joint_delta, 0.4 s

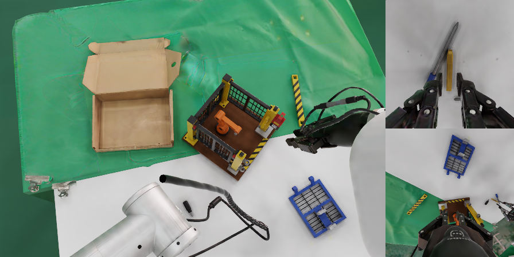R joints 71 57 -149 109 -111 57 97, 368 -119 167, 25 41 -88, -62 77 18, 30. L joints -57 -55 156 -116 -45 77 107, 195 230 45, -1 -1 -100, 96 27 -1, 22. Camera 148 184 988, 33 -5 -94, -15 -99 0

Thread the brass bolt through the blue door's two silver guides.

R490549525502651528534501 L498508504506502505498500
